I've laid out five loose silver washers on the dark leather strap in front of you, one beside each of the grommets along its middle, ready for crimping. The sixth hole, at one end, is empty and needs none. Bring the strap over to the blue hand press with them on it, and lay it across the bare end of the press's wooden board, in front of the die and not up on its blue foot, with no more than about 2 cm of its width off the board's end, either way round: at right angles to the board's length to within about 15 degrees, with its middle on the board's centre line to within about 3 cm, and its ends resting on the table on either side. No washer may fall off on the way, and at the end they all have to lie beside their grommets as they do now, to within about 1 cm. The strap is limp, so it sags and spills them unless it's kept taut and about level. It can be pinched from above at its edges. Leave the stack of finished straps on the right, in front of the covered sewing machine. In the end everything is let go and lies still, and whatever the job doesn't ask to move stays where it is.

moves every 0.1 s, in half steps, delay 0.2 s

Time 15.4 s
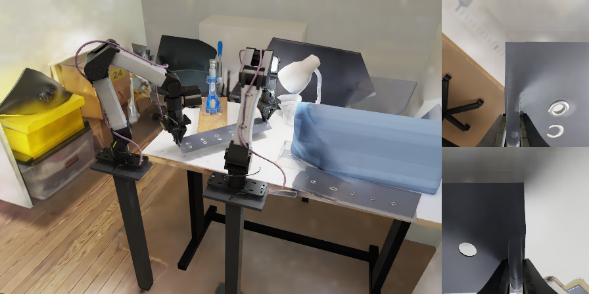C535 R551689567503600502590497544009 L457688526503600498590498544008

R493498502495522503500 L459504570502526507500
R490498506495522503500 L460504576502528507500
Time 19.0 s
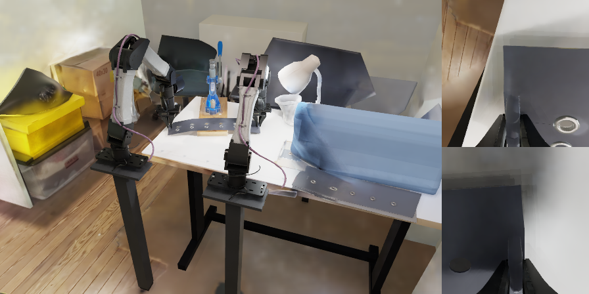C535 R544703576505600500600495499009 L442703578499600496600501499008

R490500491497500505500 L506498510
R491500494 L509498506
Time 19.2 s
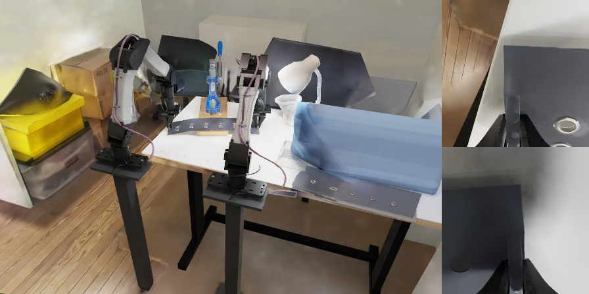C535 R544703575504600500600496498009 L442704579498600498600502497008

R493498496 L509498504
R493498496 L509498504
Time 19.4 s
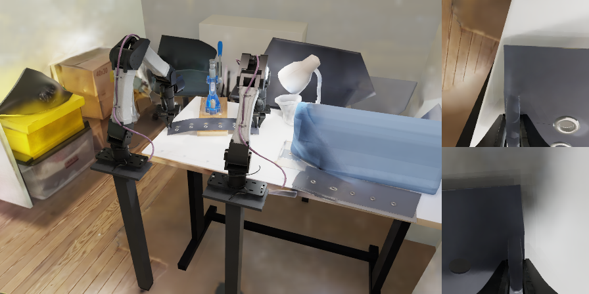C535 R544703575504600499600496498009 L442704579497600498600502497008

R493498496 L509498506
R495498497 L509498506
R497498497 L507498506
R496498499 L507498506
R496498499 L507498506
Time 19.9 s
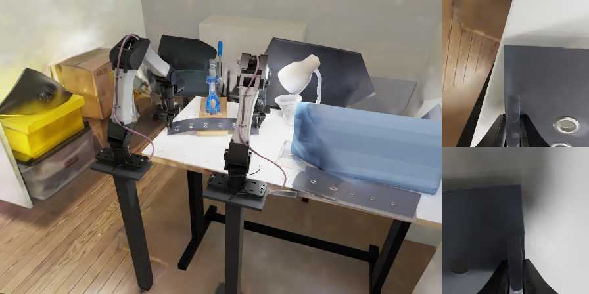C535 R543703575503600499600497498009 L442704579497600498600503497008

R497500497 L507498506
L507498504
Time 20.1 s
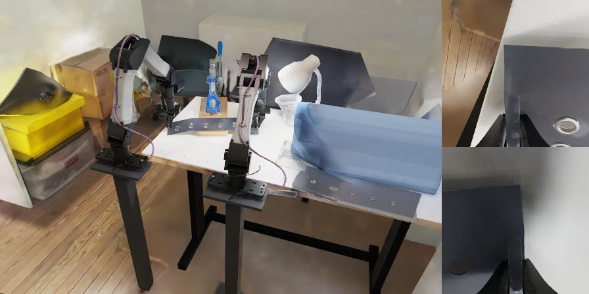C535 R543703575503600500600497498009 L442704579497600498600502497008

L505498503
R502498499 L503498505
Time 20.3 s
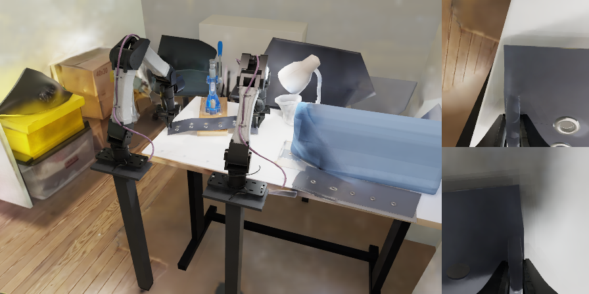C535 R543703575501600500600499498009 L442704579498600498600502497008

R504498499 L501498504
R504498499 L501498504
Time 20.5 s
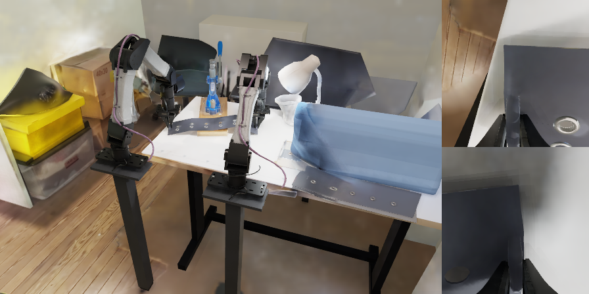C535 R542703575501600499600499498009 L443704579499600498600501497008

R504498499 L501498504
R504498499499498496517 L501498504502500500517
R502498499499498496517 L501498504502500500517
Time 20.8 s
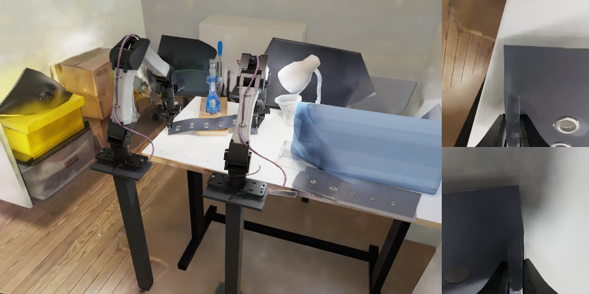C535 R542703575501600499600499498009 L443704579499600498600501497008

R504498499499498498511 L499498504502500500512
R504498499 L497498503
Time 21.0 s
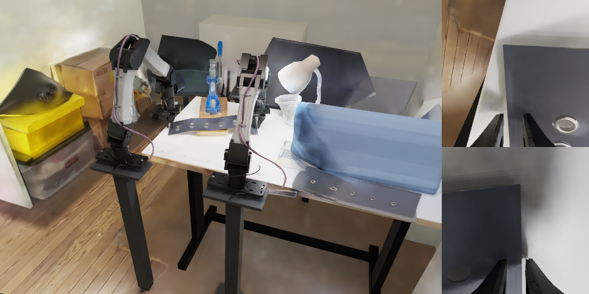C535 R543703575502600499600498498024 L443704579499600498600500497024

R502498499
hold
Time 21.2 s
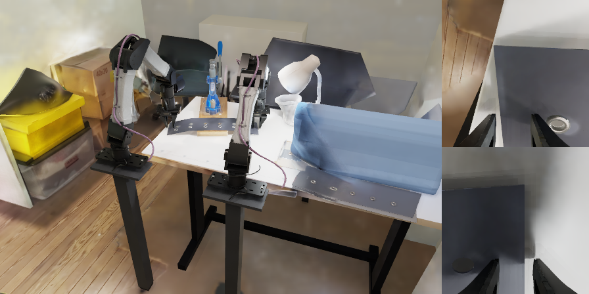C535 R543704575502600499600498498024 L443704580500600498600500497025

R500492500 L500492500
R502486500 L500486500
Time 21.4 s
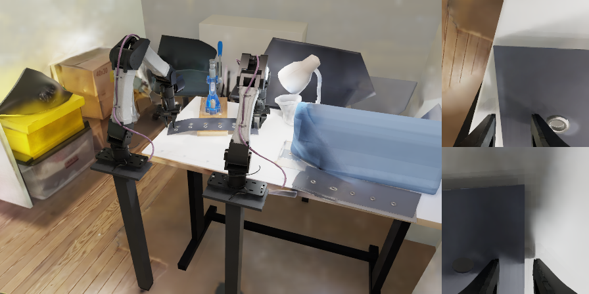C535 R543703575502600499600498498024 L443704580500600498600500497025

R500462502 L498462500
R499438506 L497440497
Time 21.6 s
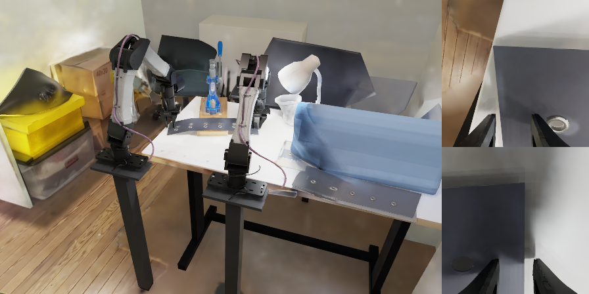C535 R543703574502600498600498498024 L443703580500600499600500497025

R493406511 L495410495
R489384512 L494388492
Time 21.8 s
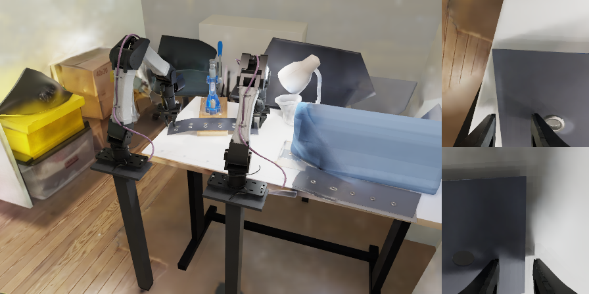C535 R542702574501600497600499498024 L444701581500600498600500497025

R481374512 L490386489
R473378508 L488394481
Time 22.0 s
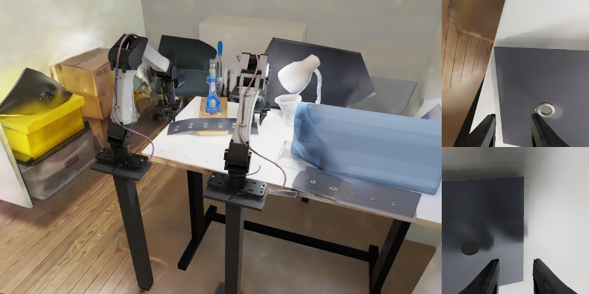C535 R543696575501600497600498498024 L445694582501600500600499497025

R473406499 L484424475493500504500
R480434491 L484448473490500506500
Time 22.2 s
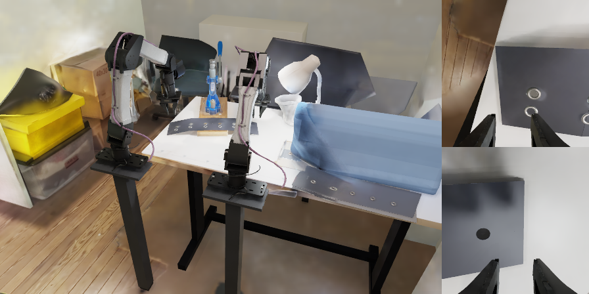C535 R541687578502600500600498500024 L445685583502600502600498497025

R489460487 L484470473493500504500
R494470492 L489480479495500503500
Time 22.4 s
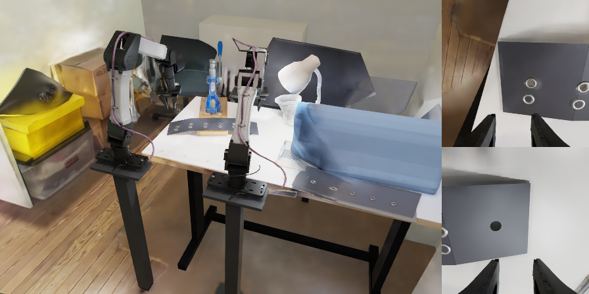C535 R539682577502600499600498500024 L445681583501600500600499497025

R496476499 L490484483
R499476504505504497500 L493484488
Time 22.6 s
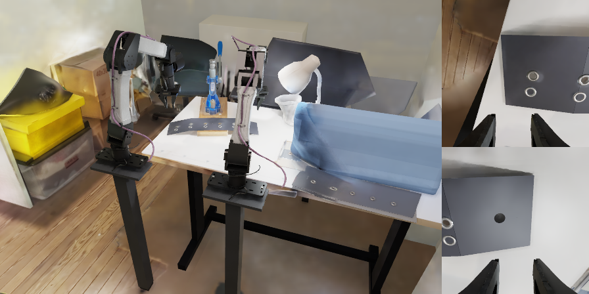C535 R539681576501600497600499500024 L444681581500600499600500497025

R499476506507504498500 L494484490
R498476508507504498500 L494484490
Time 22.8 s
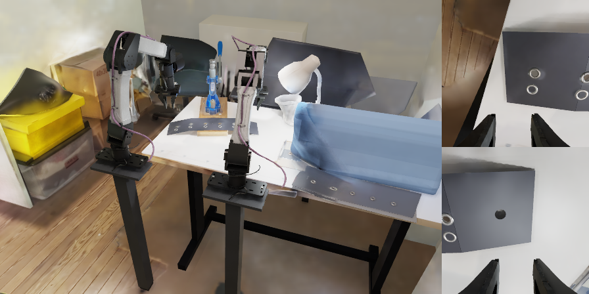C535 R539681576501600496600499500024 L444681581500600498600500497025

R498478508506504500500 L494486492
R499480506506502500500 L495490495
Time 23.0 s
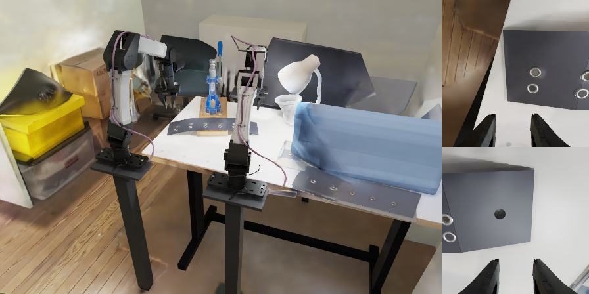C535 R539681576502600496600498499024 L444680581500600498600500497025

R500488502 L497498495
R500496500 L499502498
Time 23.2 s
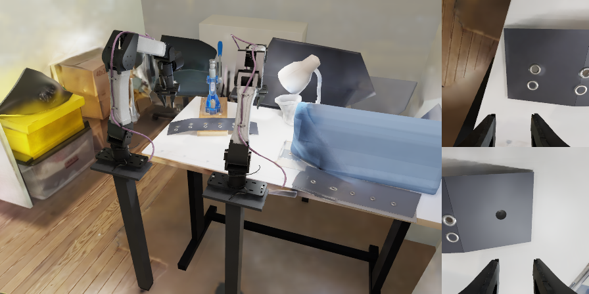C535 R539679576502600498600498498024 L444678580500600499600500497025

hold
R500508498
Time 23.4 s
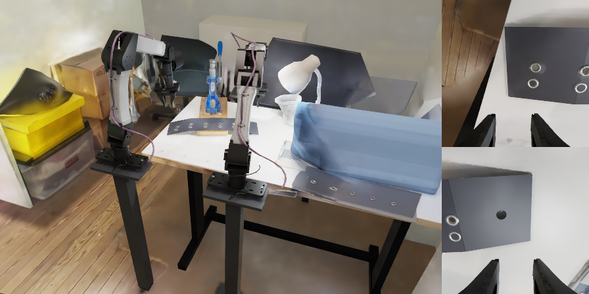C535 R539677577503600500600497498024 L443678580500600499600500497025

R500508498
R500508498
